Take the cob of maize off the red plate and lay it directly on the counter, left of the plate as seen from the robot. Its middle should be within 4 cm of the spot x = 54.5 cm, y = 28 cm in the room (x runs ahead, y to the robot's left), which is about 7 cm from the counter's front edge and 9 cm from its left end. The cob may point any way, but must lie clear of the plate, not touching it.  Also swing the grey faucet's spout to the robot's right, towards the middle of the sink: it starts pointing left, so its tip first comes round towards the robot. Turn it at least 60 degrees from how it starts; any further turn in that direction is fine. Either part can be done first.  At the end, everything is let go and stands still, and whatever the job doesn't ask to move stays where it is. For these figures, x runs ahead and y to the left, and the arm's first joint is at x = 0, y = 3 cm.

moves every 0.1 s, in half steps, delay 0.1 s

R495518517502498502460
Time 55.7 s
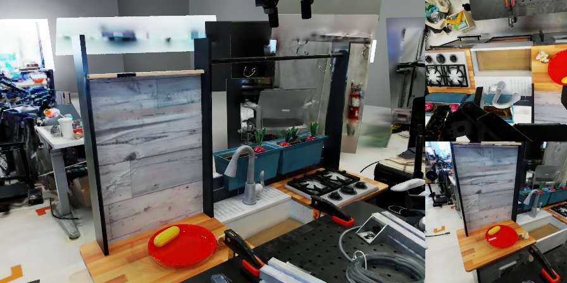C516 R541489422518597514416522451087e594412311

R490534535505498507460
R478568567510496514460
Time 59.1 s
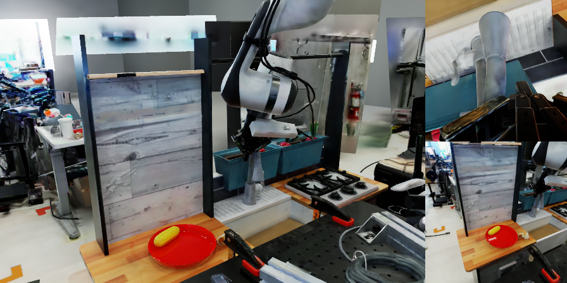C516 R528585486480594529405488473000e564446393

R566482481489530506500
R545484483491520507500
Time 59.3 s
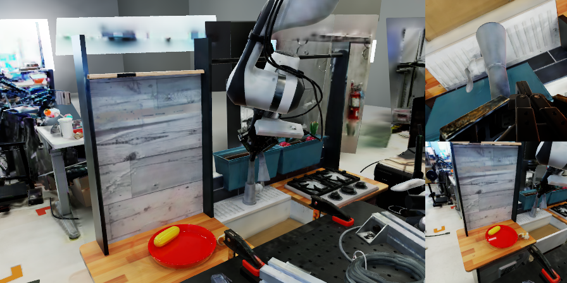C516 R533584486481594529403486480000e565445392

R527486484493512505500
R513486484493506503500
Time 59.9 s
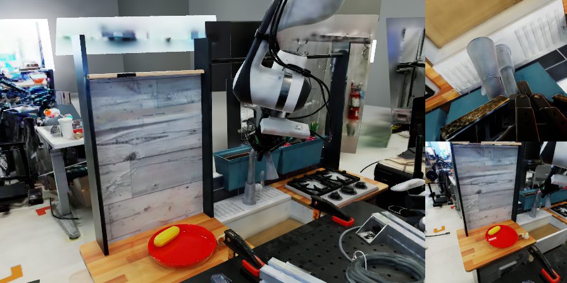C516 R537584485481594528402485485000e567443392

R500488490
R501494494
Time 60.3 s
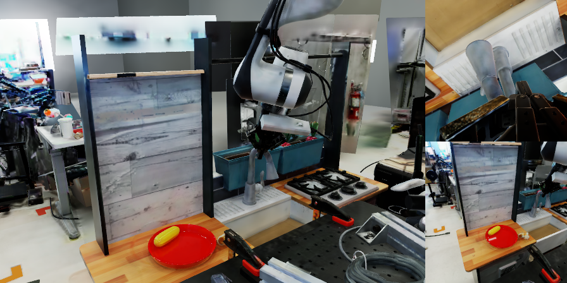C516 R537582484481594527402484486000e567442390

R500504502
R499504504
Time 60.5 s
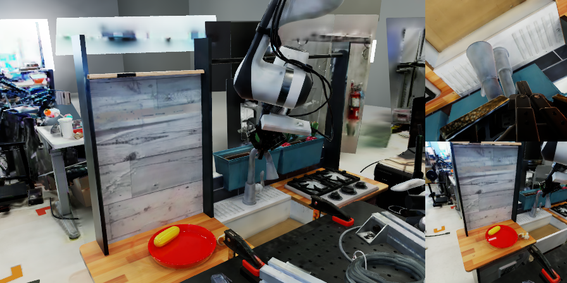C516 R537582484481594527402484486000e567441390

R499502504
R499502504
R499502504
R499502504
R499502504
R499502504
R499502504
R499502504
R499502504
R499502504
R499502504
R499502504
R482504487498504502540
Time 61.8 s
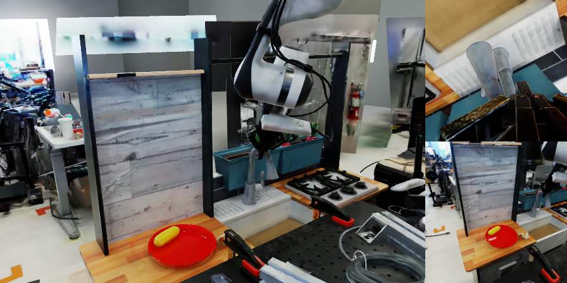C516 R537582484481594527402484486000e567441390

R467504470495510503540
R436508445491520505540
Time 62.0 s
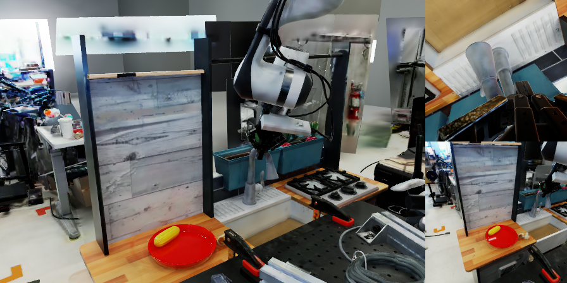C516 R536582483480594527402483487008e567442390

R416512423489528506540
R392524405487534506539
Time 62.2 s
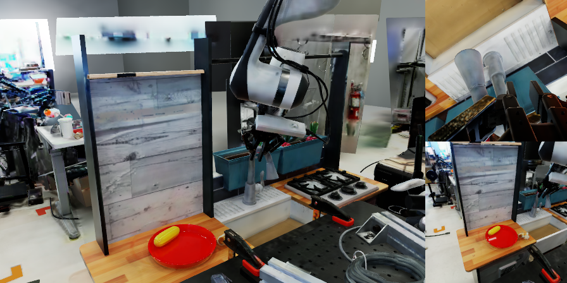C516 R529583479479595525402480493032e564442389

R385532397487538506530
R385540399487540504520
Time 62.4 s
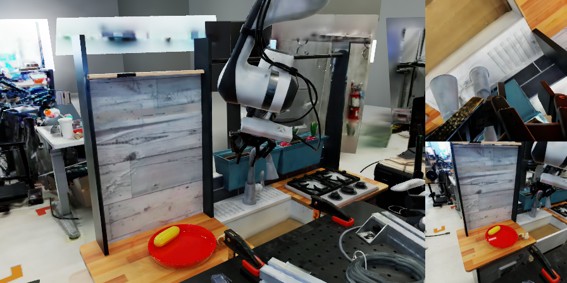C516 R519586471478595522403477502051e558442387

R388546404487542504510
R393552413489544504500
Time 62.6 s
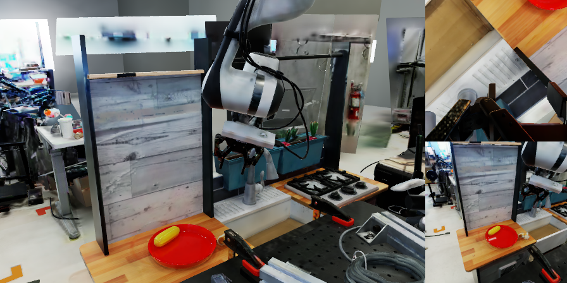C516 R509589463478596519404476513062e551443384

R394556419489546504500
R391560425489546504500
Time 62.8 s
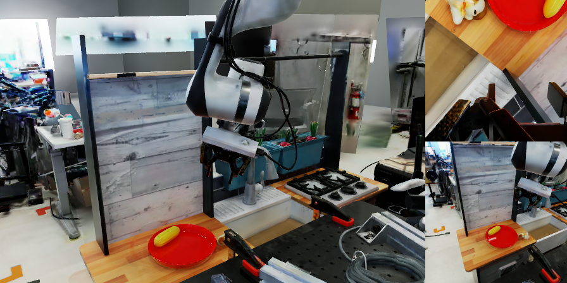C516 R502592457478596517405475521062e547444382

R388562430491546505500
R389564437491544505500
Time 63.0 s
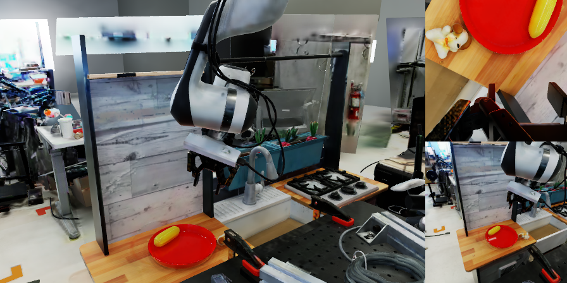C516 R491597447478597515410475535062e539448379

R393564439491542505500
R412556455493534503500
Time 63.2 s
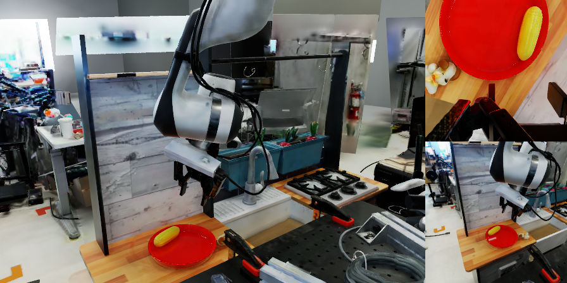C516 R482602441478597513414475545062e533452376

R428546468495530503500
R459528489498520502500
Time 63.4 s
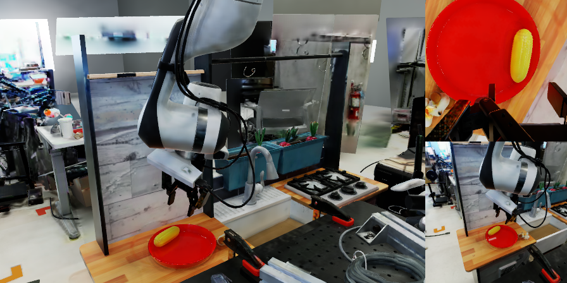C516 R476606436478597513418475551062e528456374

R483514505500512500500
R498504514502508498500
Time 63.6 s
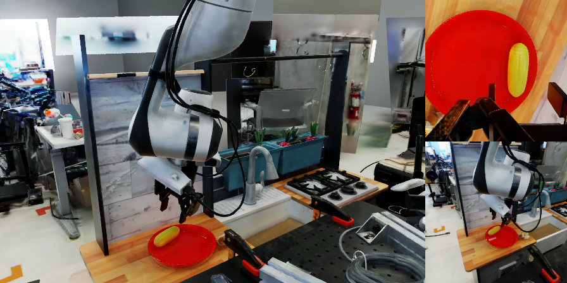C516 R473608435478597513420475554062e527457373

R504498515502506498500
R504498511
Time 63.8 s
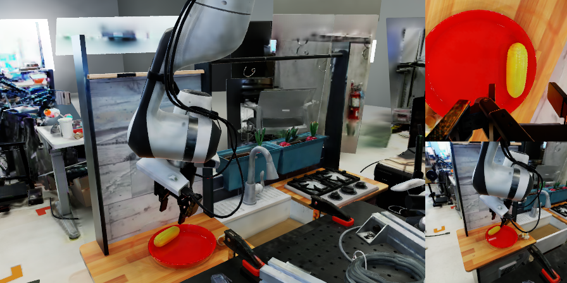C516 R473608436478597513421474555062e526458373

R503498505
hold
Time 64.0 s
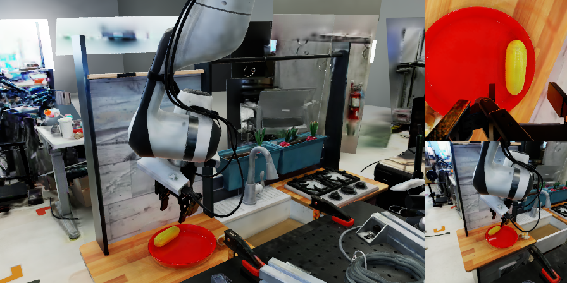C516 R473608437478597514421474556062e526458373

hold
hold
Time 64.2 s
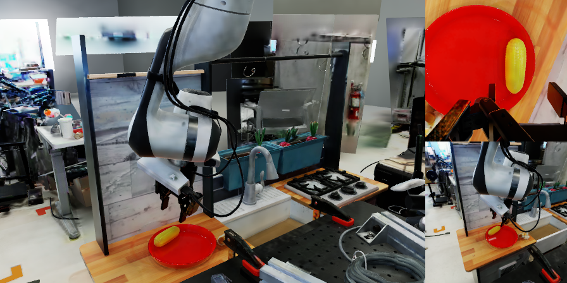C516 R474608437479597514421474556062e525458372

hold
hold
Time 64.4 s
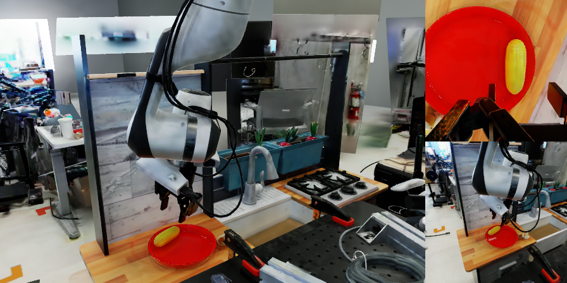C516 R473608437479597514421474556062e525458372

hold
hold
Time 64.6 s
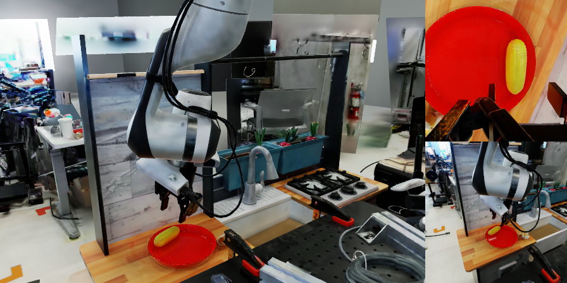C516 R474608437479597514421475556062e525459372

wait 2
R493524503
R487548506500498500500
R482572511
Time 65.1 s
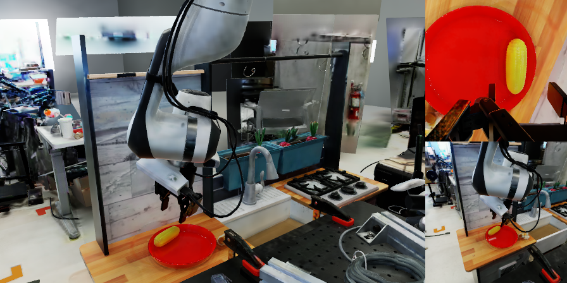C516 R473609437479597514421475556062e524460372

R478586512
R478580512
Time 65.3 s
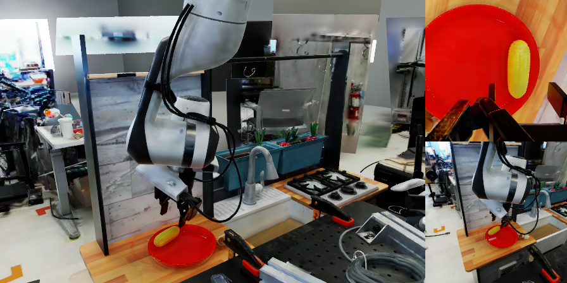C516 R473615437480597514421476556062e523464373

R478568512
R479554515
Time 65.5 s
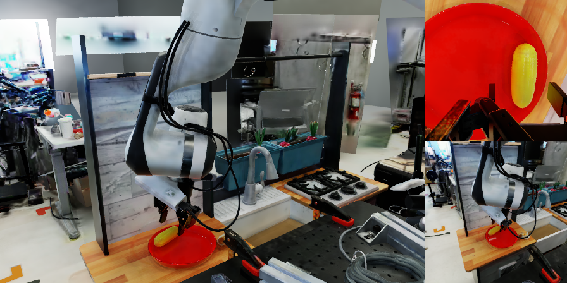C516 R472620437481597513420476556062e522470374

R479544515
R484528513
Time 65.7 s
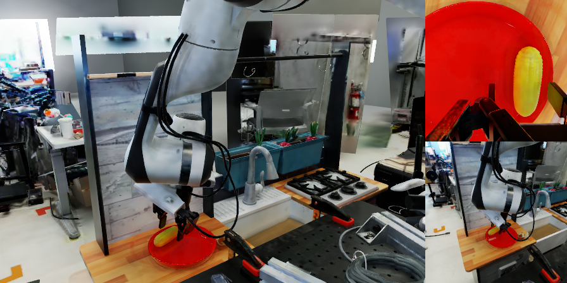C516 R471624438481597514420476555062e521473374

R488516510
R491506507
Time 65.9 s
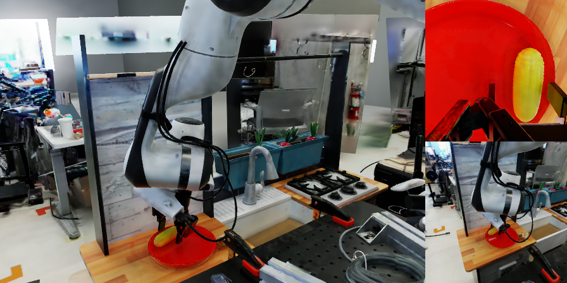C516 R470626439480597514420476555062e521475375

R493502505
R493500503
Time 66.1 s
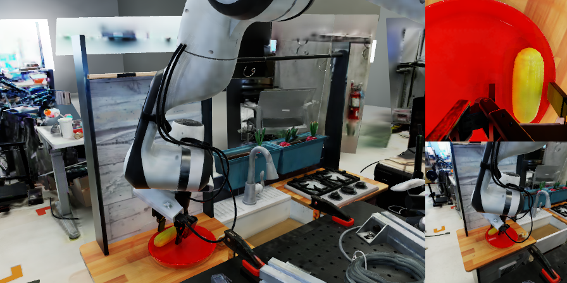C516 R470626439480597514420476556062e521476375

R494500501
R495500503
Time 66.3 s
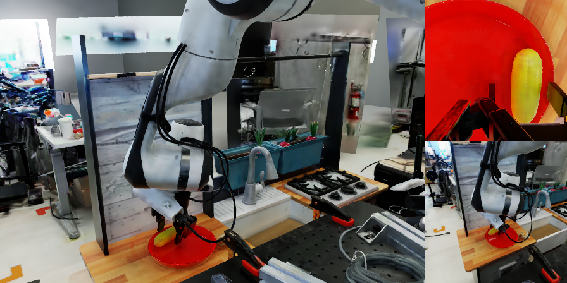C516 R470626439479597513421476556062e521476375

hold
hold
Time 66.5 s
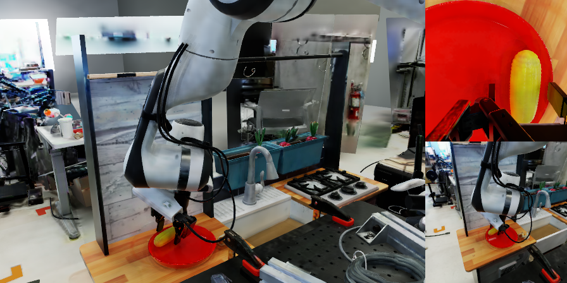C516 R469626439479597513421475556062e521476376

hold
hold
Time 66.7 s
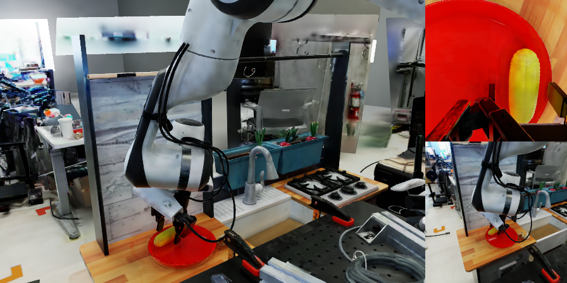C516 R469626439479597514421475556062e522476376

hold
hold
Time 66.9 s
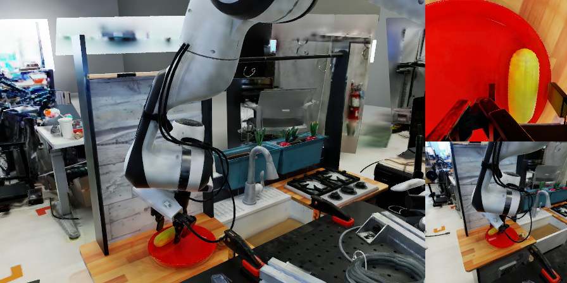C516 R469626439479597514421475556062e522476376

hold
R502500498500498500460
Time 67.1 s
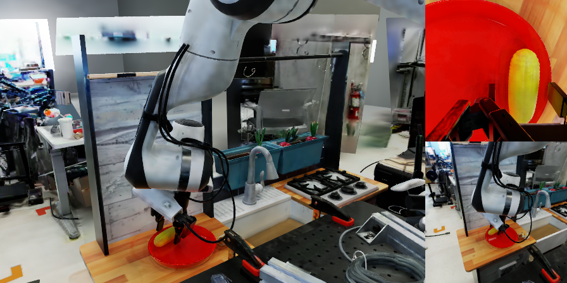C516 R469626439479597514421475556062e522476376

R502500498500498500460
R502500498500498500460
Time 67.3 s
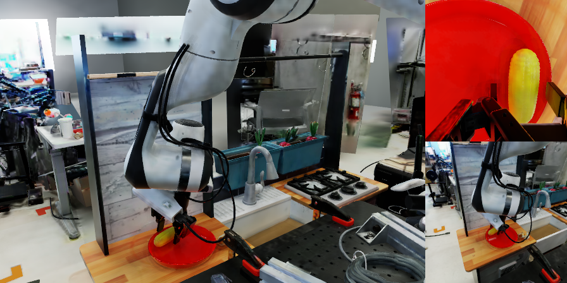C516 R469626439479597514421474555048e522476376

R502500498500500500460
R502498498500500500462
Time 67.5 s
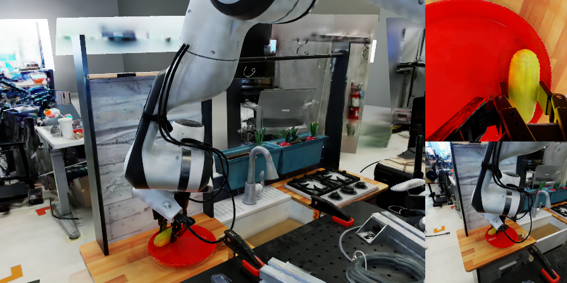C516 R469626439479597514421474555035e522476376

R502498498500500500467
R502498498500500500467
